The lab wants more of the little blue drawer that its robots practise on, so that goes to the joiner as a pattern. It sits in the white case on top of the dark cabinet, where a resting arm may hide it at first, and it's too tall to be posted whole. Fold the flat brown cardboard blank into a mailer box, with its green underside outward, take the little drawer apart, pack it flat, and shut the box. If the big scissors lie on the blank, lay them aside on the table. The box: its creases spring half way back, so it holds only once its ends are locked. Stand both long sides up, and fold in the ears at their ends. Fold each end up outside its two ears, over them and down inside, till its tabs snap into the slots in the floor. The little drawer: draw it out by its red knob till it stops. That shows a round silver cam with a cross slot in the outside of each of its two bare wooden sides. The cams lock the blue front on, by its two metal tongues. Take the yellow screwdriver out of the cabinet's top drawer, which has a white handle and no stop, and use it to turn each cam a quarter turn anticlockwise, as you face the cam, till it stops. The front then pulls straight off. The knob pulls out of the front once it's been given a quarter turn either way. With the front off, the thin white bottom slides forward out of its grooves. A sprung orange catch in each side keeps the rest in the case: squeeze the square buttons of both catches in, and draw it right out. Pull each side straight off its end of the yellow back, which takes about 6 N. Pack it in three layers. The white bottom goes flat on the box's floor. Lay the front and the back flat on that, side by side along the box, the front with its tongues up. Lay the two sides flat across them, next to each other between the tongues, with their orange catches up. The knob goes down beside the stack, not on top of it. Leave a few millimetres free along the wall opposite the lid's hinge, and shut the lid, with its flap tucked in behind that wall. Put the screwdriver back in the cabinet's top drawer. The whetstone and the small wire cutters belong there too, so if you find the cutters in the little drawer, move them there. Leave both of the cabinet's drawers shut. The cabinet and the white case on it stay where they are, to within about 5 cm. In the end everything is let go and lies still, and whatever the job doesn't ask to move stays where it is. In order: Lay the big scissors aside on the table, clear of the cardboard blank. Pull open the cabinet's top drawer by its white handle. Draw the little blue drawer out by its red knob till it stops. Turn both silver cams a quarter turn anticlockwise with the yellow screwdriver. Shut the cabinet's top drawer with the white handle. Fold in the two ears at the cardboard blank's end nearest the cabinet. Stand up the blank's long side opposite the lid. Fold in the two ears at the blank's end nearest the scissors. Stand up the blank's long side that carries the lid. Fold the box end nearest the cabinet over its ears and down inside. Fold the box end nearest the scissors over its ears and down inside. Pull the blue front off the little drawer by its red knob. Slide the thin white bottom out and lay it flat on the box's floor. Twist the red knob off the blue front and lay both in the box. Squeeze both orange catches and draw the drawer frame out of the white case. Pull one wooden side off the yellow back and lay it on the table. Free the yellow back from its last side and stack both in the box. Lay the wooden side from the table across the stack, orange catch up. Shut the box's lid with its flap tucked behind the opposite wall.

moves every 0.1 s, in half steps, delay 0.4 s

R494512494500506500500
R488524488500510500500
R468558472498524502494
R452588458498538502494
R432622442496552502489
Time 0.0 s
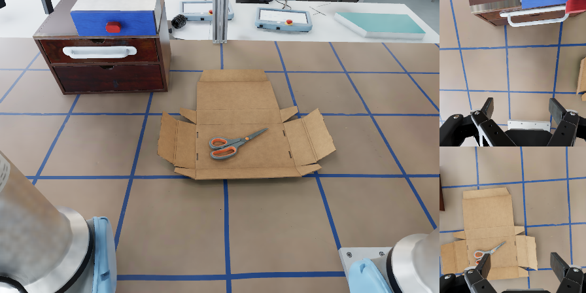C549 R552547411501600509600499498088 L404555391490599489600510498087

R420646428494564504489
R410664420494570504486
R406672414494574504490
R404678412494576504487
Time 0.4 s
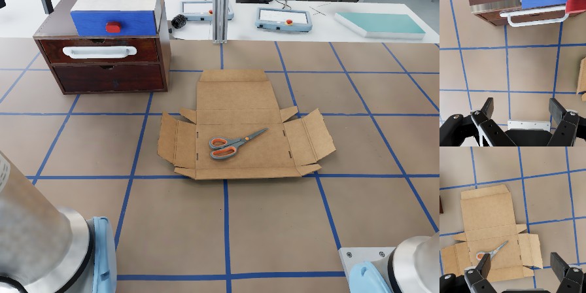C549 R549554409501600509599500489086 L404555391490599489600510498087

R404680412494576504490
R402684412494578504487
R402684412494578504490
R406674414494574504487
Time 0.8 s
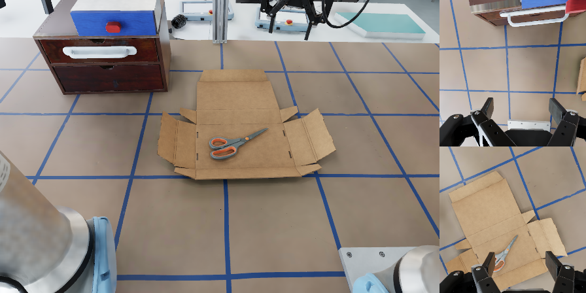C549 R538572400501600506593501462075 L404555391490599489600509498087

R412666418494570504490
R428634434494556502491
R444606448496544502494
R464568464498530502500
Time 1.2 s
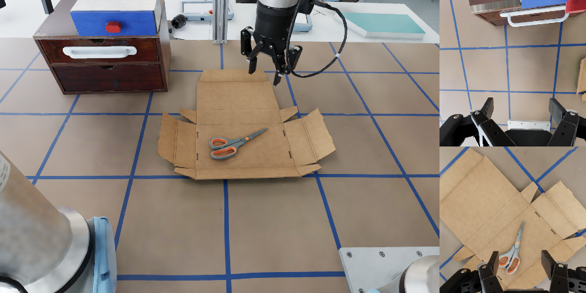C549 R527594390501600503576501435065 L404555391490599489600509498087

R478542478498518500500
R488522488498510500500
R494512494
R496506496
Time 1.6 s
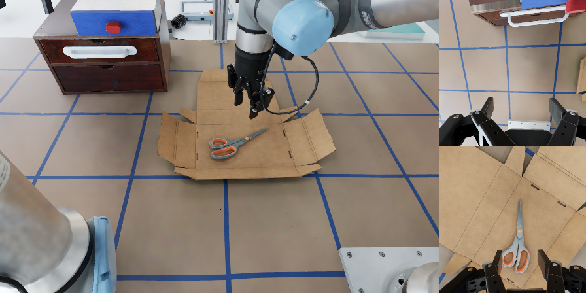C549 R518610382500600501559500419056 L404555391490599489600509498087

R498504498
hold
hold
hold
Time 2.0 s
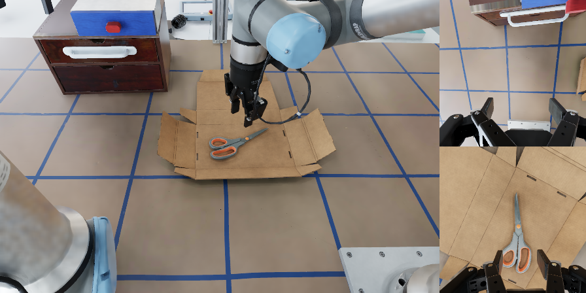C549 R516615380500600500552500415055 L404555391490599489600509498087

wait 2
R500514500
R500528500
R500562500
R500592498
R500608498
R500614498
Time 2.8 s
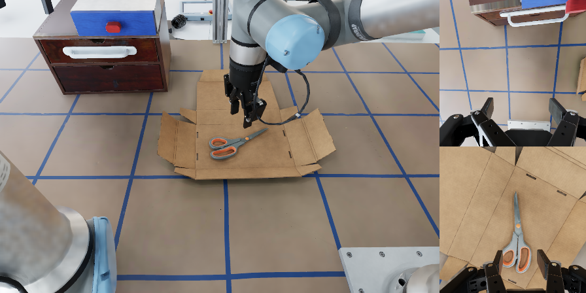C549 R515615379500600499552499414055 L404555391490599489600509498087

R500596498500500500495
R500578498500500500495
R500558498500500500495
R502544500
